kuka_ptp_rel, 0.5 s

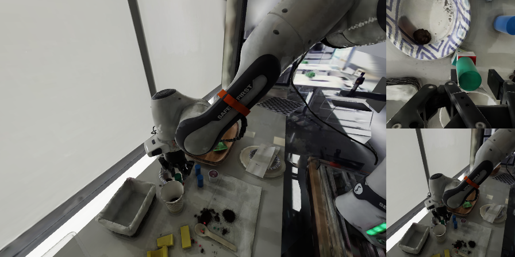R joints 2 32 18 -105 -15 135 -73, 611 211 120, 0 0 -100, -98 -19 0, 45. Camera 362 467 579, 45 -70 -56, -86 -51 -6

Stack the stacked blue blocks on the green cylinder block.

PTP_REL {A1 -2.77, A2 -7.18, A3 1.38, A4 -3.51, A5 2.81, A6 -2.96, A7 -1.05}
GRIP(77.4)
